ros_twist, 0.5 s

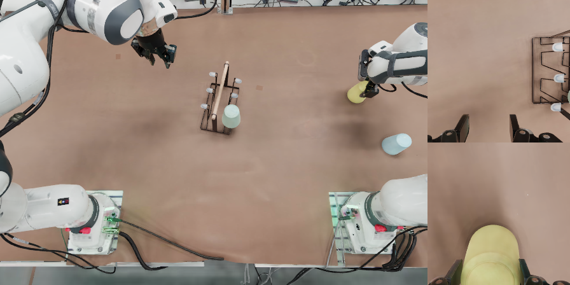R 494 -581 65, 0 0 -100, 97 -23 0, 62. L 465 225 320, 0 0 -100, -23 -97 0, 46. Camera -42 32 1050, 30 2 -95, -1 -100 -3

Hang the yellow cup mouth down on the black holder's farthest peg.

right_twist: {linear: {x: -0.001, y: 0.126, z: 0.119}, angular: {x: 0.00, y: 0.00, z: 0.00}}
right_gripper: {position: 0.022}
left_twist: {linear: {x: 0.000, y: 0.000, z: 0.000}, angular: {x: 0.00, y: 0.00, z: 0.00}}
left_gripper: {position: 0.046}
